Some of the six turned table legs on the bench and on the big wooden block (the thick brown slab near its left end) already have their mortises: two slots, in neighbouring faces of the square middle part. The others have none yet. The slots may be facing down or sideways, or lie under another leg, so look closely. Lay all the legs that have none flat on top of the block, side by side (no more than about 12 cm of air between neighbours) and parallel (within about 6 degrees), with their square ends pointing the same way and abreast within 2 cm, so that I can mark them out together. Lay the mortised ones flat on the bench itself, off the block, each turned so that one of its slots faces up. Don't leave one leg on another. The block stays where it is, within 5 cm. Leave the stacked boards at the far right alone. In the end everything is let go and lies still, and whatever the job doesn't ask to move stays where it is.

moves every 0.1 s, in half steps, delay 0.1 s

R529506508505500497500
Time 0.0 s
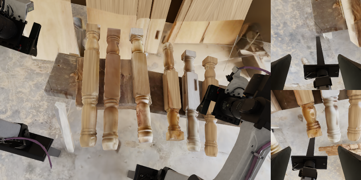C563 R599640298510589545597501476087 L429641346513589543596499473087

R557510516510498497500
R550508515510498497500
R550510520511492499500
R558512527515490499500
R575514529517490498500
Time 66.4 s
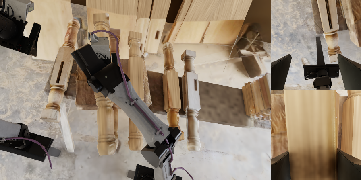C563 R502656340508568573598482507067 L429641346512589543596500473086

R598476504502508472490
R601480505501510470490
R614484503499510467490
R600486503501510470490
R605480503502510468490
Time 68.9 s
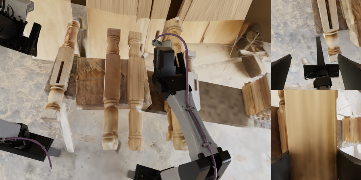C563 R579650344556549567570429493067 L429641346512589543596500473086

R587520486488502481490
R592526487490500485490
R580522485488502486490
R580526485488502486490
R580526489489498487490
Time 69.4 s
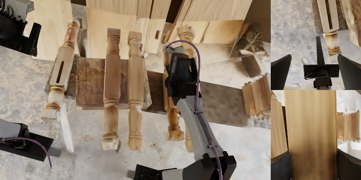C563 R595655343561546564566425492067 L429641346512589543596500473086

R585530491491498491490
R571524489490498489490
R572524488490498489490
R574526492491496491490
R582528494494494492490
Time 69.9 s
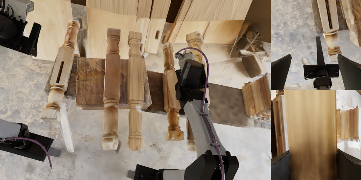C563 R609661342563546563564423492067 L429641346512589543596500473086

R569522495492496493490
R569526495492496493490
R571532498492494493490
R578540503493492495490
R564542502488494495490
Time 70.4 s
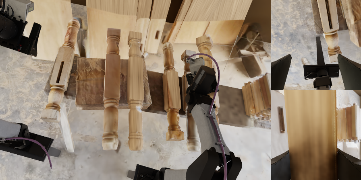C563 R623663340565542563561422489067 L429641346512589543596500473086

R567552504487494496490
R570564510485492496490
R580572511486490498490
R563566509486490498490
R564564506486490498490
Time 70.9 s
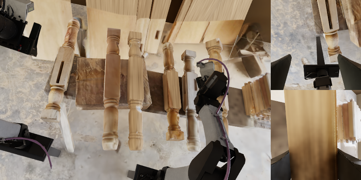C563 R638667338568541561559420488067 L429641346512589543596500473086

R567560509487490497490
R579560514492488497490
R564552512490490498490
R567550513492490497490
R572542520494488496490
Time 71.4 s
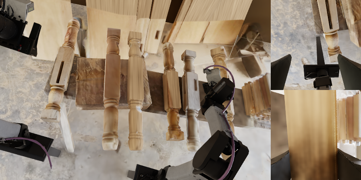C563 R651676336569543558559420491067 L429641346512589543596500473086

R584536525497486495490
R572522527499488494490
R577512528503488492490
R582502535504488491490
R594500540506488490490
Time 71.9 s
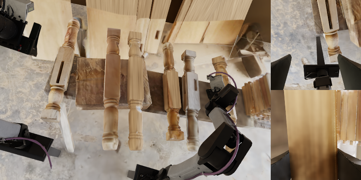C563 R663687334568547556560420494067 L429641346512589543596500473086

R579494537506488490490
R578506530505488488490
R580516529503488487490
R583520532503486487490
R565512528502486490490
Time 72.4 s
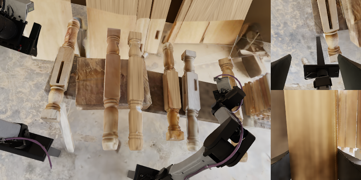C563 R677692336570545556557418493067 L429641346512589543596500473086

R547514526502488486490
R533510530504488482490
R528512533504486482490
R522514525502488486490
R517522521499488489490
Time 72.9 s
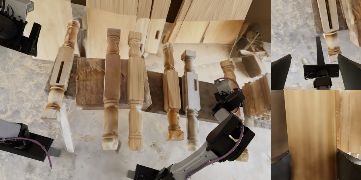C563 R683697336572540557553415493067 L429641346512589543596500473086

R512524519498488492490
R511524517499490494490
R510522515499490494490
R508522516500490496490
R507524514498490496490
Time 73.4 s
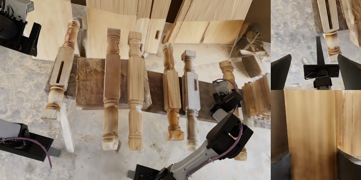C563 R684700337572538557551414493067 L429641346512589543596500473086

R506526513498490496490
R506522513498490496490
R506522513498490496490
R505522511496490497490
R505520511496490497490
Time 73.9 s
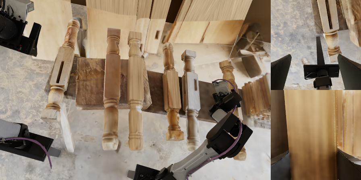C563 R684701337573537558550414492067 L429641346512589543596500473086

R505520511496490497490
R505520511496490497490
R503520510497490499490
R502518508496492502490
R501518506496494502490
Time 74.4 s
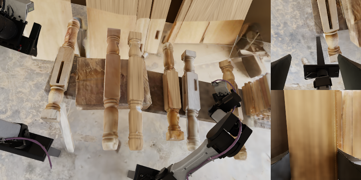C563 R685701338573536559548413493067 L429641346512589543596500473086

R500516504
R497516504
R496516500
R496514500
R494514501
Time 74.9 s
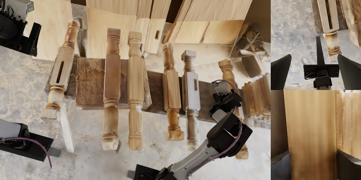C563 R686701339572535560548412494067 L429641346512589543596500473086

R494514501
R496512500499498503515
R495512498499500503515
R495512498499500503513
R494518496501500506500
R495518494501502506500
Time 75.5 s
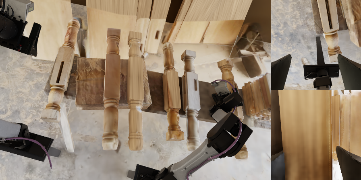C563 R686701339572535561546411496081 L429641346512589543596500473086

R494518496501502506500
R481512498501502506500
R468506498501502506500
R459502498499502507500
R446494500
R445478501
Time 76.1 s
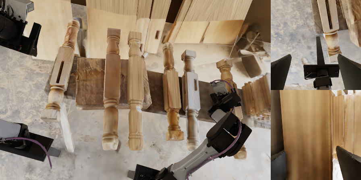C563 R684702339571536561548413496081 L429641346512589543596500473086

R442472500
R447444502504500507500
R455416500507500514500
R464380500513498521500
R474344502522498521500
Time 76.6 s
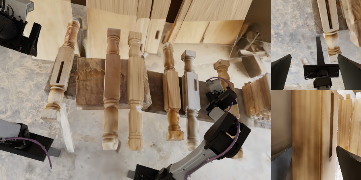C563 R675700340567544560556417499081 L429641346512589543596500473086

R453382508521496528506
R428440507516496532506
R415490505509496536500
R400512510505494538500
R392516507505494538500
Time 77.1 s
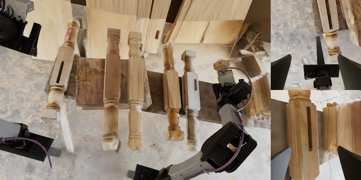C563 R667681342559548565568427493087 L429641346512589543596500473086

R389516502505496536500
R414520494501498529500
R414530489499498530500
R408536486496498533500
R391536488496498538500
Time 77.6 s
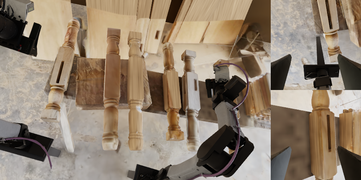C563 R651680344548554569579440492087 L429641346512589543596500473086

R412528490497498530500
R412526490497498530500
R407532484495498534500
R392534485496496536500
R412528486496498529500
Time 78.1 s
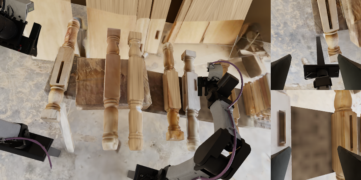C563 R636682346537561571589454493087 L429641346512589543596500473086

R412528486495498530500
R406532482494498532500
R392534485494496537500
R413528483493496530500
R414528480493498530500
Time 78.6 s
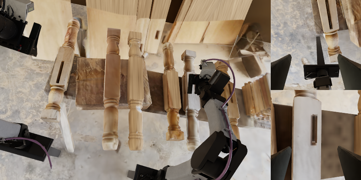C563 R621683348524565572595470495087 L429641346512589543596500473086

R411530480493498530500
R403528481493496530500
R413530479490496530500
R426530477491498527500
R436528476491498522500
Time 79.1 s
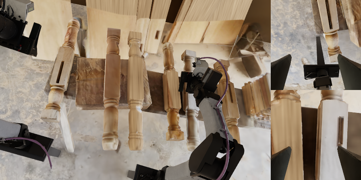C563 R607684349513567573599484497087 L429641346512589543596500473086

R442528473490498521500
R449526474490498516500
R454526471489498514500
R459526471489498514500
R461528471488498513500
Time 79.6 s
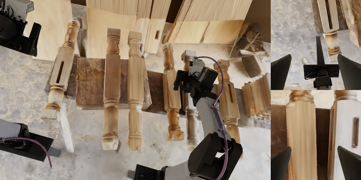C563 R600685350506568573600493498087 L429641346512589543596500473086

R461528471490498512500
R461526471490498512500
R468526471489498510500
R475522472490498507500
R479522472491498504500
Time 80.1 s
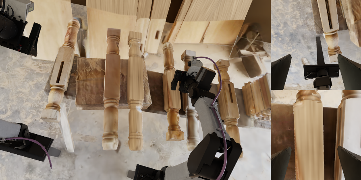C563 R597685350503568573600497498087 L429641346512589543596500473086

R479522472491498504500
R479522472491498504500
R481522471491498504500
R485518479491498504500
R491512487
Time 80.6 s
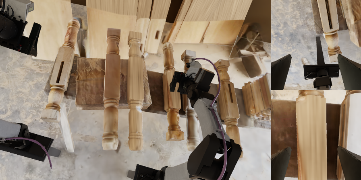C563 R595687348502570571600499499087 L429641346512589543596500473086

R495506494
R498504496
hold
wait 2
R496512493497500499500
R492524488493498499500
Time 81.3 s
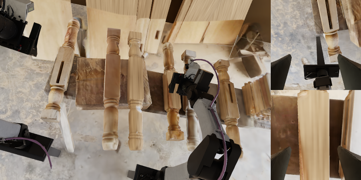C563 R594688346501571570600500499087 L429641346512589543596500473086

R493534490493498499500
R499538498
R503544501
R504546504
R504554503
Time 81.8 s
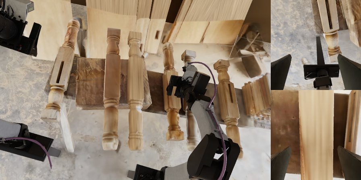C563 R593692344500572569600500500087 L429641346512589543596500473086

R504560503
R504562500495500498500
R503558501495500498500
R503550501495500498500
R504546504
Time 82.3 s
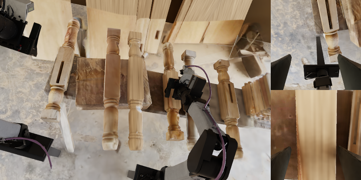C563 R593699344500572569600500500087 L429641346512589543596500473086

R505542506
R506542508
R506542508
R505538506
R504534504
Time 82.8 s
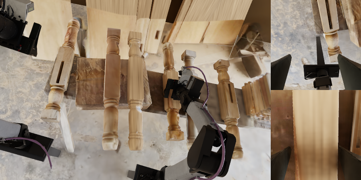C563 R593702345500572569600500500087 L429641346512589543596500473086

R504528503
R504526503
R504526503
R504526503
R504522500
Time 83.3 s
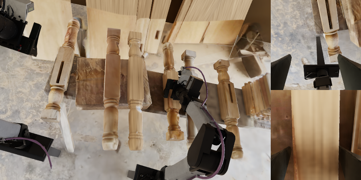C563 R593704346500573569600500500087 L429641346512589543596500473086

R504510500
R504502500
R504502500
hold
R503502501499500498460
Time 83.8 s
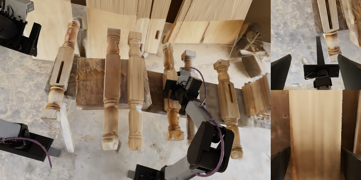C563 R593706346500573568600500501087 L429641346512589543596500473086

R502502499500500500460
R500500500500500500460
R496500500499498503460
R496500500499498503460
R496500500499498503460
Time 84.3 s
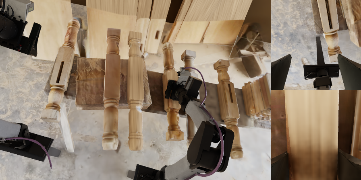C563 R594706346501573568600498500067 L429641346512589543596500473086

R496476500
R496452500
R497420504
R498390510507498501490
R500366518513500500490
R502344530522500500490
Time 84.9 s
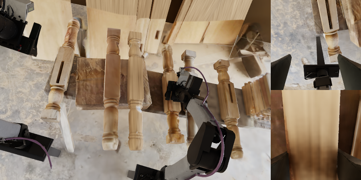C563 R593706341499581559600500501067 L429641346512589543596500473086

R505346545530500498490
R507356555537500497490
R509358558540500495490
R508360561540500495490
R508360561542500495490
